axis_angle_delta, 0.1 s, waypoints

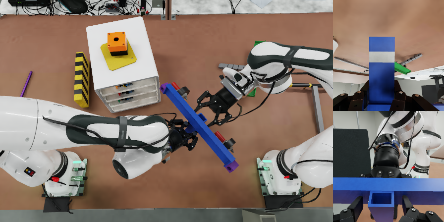R 137 -104 317, -60 77 -24, 79 62 1, 70. L 124 -87 270, 51 -68 -52, 80 61 -1, 39. Camera -98 20 1039, 36 0 -93, -1 -100 -1

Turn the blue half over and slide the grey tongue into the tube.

right position: 0.1 -0.3 -0.9; rotation: -0.89 -0.12 -0.43 1.4; gripper: 7.0
left position: 0.1 -0.1 0.4; rotation: -0.76 -0.64 0.12 1.0; gripper: 0.0
